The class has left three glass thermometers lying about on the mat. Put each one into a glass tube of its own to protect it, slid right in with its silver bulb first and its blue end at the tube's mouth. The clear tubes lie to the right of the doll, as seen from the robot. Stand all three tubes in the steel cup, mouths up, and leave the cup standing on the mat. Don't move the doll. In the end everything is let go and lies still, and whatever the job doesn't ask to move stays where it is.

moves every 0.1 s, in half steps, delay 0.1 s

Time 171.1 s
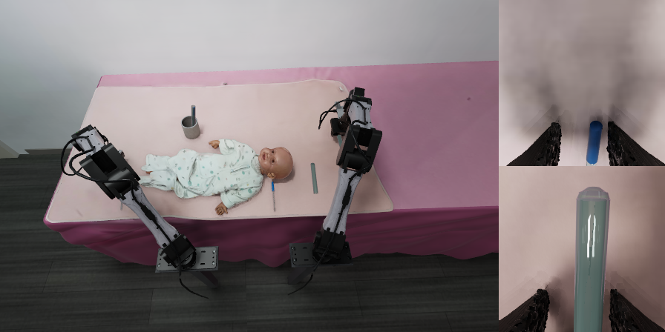C559 R597733427498597523600500506042 L372733367503598482598501521033

L506508500
L506508500
L506508500
L506508500
L506508500
R500500500500500500494 L497488508506500502494
R498500502500500500494 L489468517510500507494
R496500502500500500487 L487468515509500509487
R496500500500500500487 L485468513507500511487
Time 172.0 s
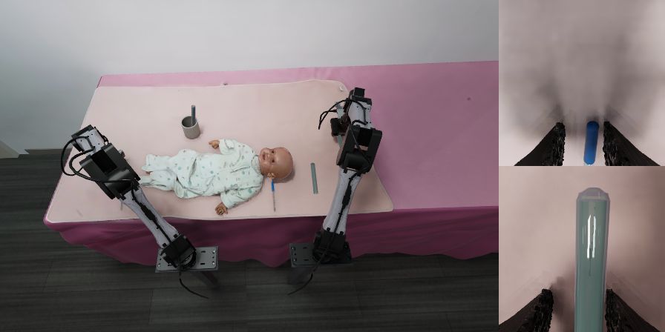C559 R597733427498597523600501505032 L372733368504598482598500521023

R494476494498500500487 L496460502502500506487
R493452489498500500487 L507454490498502502490
R489436485496500502488 L511438491496502500492
R485422483496500504490 L515422491496500498495
R479402484499502508494 L518396501502502498495
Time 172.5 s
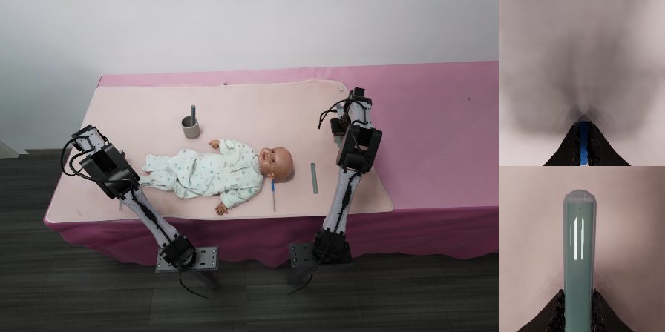C559 R597732426498598522600502504017 L373731367506598481598499521007

R473388488503506510494 L524382508506504500495
R458382493509512519494 L551376514512508501504
R444374502514518527504 L573368517518512501500
R423384514521526540500 L591350545535518509500
R406400523525530546500 L600344563551520516500
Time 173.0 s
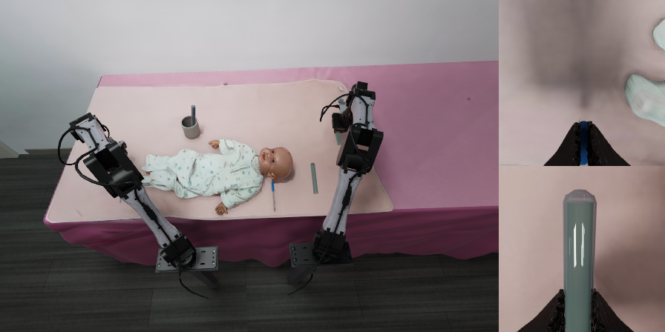C559 R594723425492597522600509496017 L380719371506599485599497516007

R391412514518534555500 L618348563557520516500
R377422507514534561500 L628354561561518516500
R367422506509534567500 L636360556565516513500
R366416500507536569500 L641362552571514511500
R368406496503536570500 L643364548578512506500
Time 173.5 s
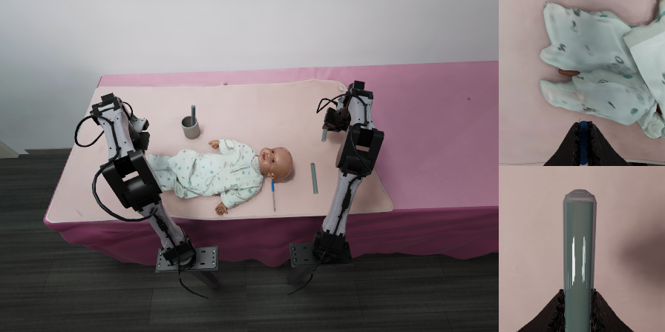C559 R576717424467590528586541469017 L410694380500599515600501497007

R368400490499536572500 L645360551584510500500
R369398485495536574500 L647356551589512492500
R369400477489534573500 L649350551593512485500
R374400471485530573500 L651346545596516477500
R378398469483526573500 L653338541598520471500
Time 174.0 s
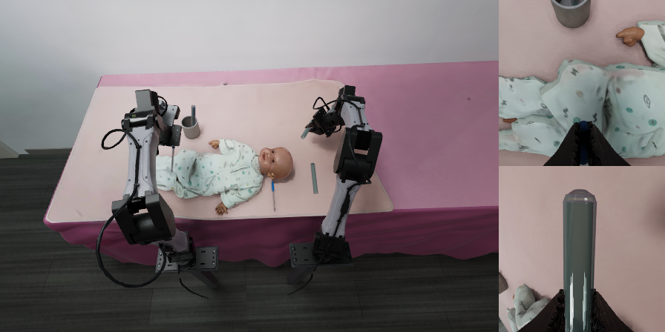C559 R556710418442576531553563443017 L443677384509584553599499484007

R386400462479524571500 L654326533599524463500
R393400458477520569500 L657316525599530457500
R399402455475516564500 L656306511598536455500
R403404451475512562500 L656300499596540453500
R410408447476510560500 L652294481596546453500
